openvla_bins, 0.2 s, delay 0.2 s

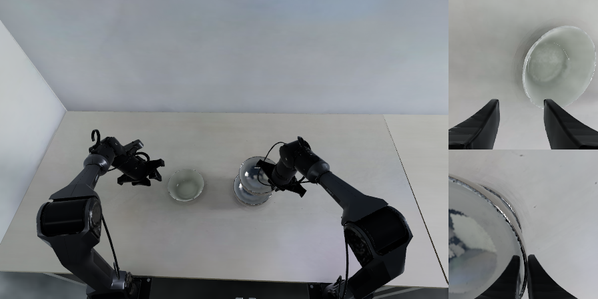R 167 122 870, -5 52 85, 79 55 -28, 6. L -238 102 906, 37 46 81, 90 -39 -20, 37. Camera 936, -1 -56 -83

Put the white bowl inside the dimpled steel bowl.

128 128 128 128 128 128 0 128 128 128 128 128 128 98
